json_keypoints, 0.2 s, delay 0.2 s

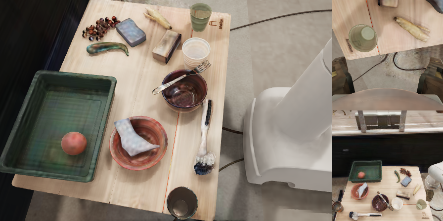R 453 -314 187, 3 -2 -100, 98 -21 3, 140. Camera 423 479 760, 6 -46 -89, -99 -12 0
{"arm": {"points": [449.8, -310.9, 307.2, 375.5, -296.5, 184.6, 531.3, -330.6, 190.1]}}

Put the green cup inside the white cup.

{"arm": {"points": [402.1, -295.4, 240.0, 345.3, -267.0, 120.2, 458.0, -323.8, 119.8]}}
